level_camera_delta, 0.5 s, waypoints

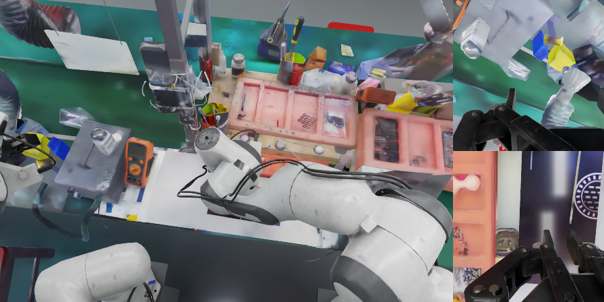R 42 1027 354, 26 96 -3, -13 0 -99, 22. L -519 712 336, -20 89 41, -90 0 -44, 87. Camera 1136, 0 90 43, 100 0 0

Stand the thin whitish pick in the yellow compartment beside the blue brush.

R474560469493511463500 L500500500500500500501
